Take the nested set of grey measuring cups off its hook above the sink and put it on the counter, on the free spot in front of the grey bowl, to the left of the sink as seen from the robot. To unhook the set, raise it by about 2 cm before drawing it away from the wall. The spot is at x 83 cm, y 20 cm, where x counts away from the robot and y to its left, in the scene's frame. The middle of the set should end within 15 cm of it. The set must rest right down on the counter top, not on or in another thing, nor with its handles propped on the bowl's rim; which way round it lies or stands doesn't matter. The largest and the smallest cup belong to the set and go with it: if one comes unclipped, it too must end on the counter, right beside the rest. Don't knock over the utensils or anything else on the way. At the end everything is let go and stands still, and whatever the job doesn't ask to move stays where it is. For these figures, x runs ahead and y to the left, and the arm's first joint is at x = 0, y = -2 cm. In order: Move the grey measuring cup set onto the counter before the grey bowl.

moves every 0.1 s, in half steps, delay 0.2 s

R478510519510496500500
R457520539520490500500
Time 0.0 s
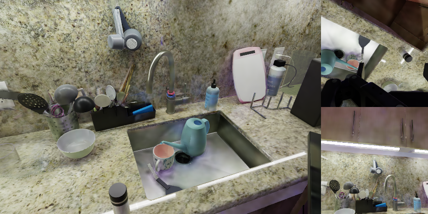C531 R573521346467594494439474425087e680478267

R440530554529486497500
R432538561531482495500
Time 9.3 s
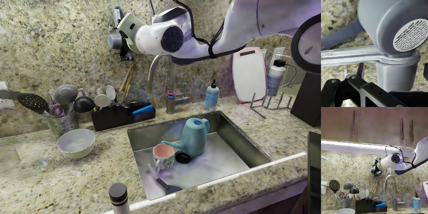C531 R451547458438520576500597475088e580523351

R502502500500500500460
R504502501500500500460
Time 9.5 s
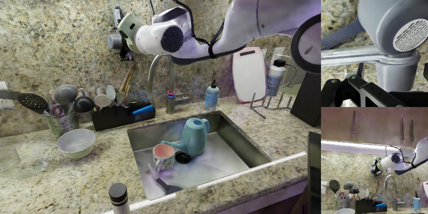C531 R451547458438520576500597475087e580523351

R506506501500502500460
R506498501500502500460
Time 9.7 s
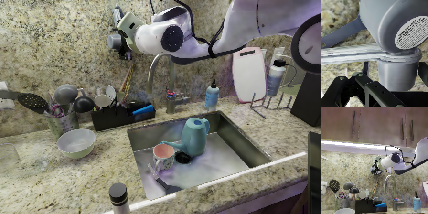C531 R451547458437520575500597475070e580524351

R506496501500502500460
R506496501500502500460
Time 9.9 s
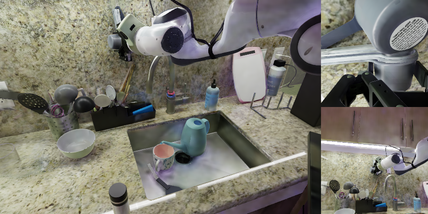C531 R451548458437520575500597475062e580524351

R506496501500502500460
R506496501
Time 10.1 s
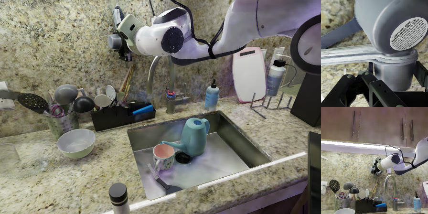C531 R451548458437520575500597475062e580524351

R506496501
R506496501
R506496501
R506496501
R506496501
R506496501
R506496501
R506496501
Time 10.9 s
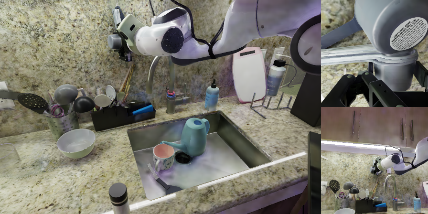C531 R451548458437520575500597475062e580524351

R506496501
R506496501
R506496501
R506488499
R504480499
R505474497
R505466497
R507460495
R507454493
R507456493
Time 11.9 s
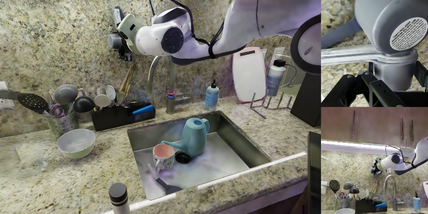C531 R451548458437519575500597475062e580524351

R506466487
R505480481
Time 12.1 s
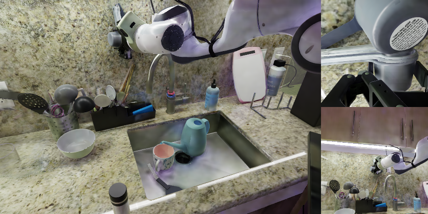C531 R451545458438518576499597476062e581523351

R506480475
R507480471
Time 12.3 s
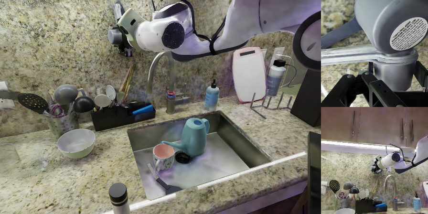C531 R451544458438518576499597476062e581522351

R508482467
R510484465
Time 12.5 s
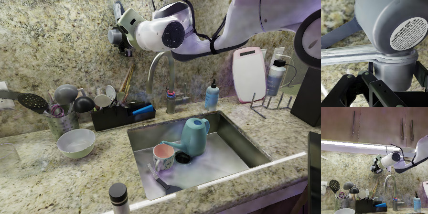C531 R451543458438519576499597475062e581521351

R510488467
R509490473
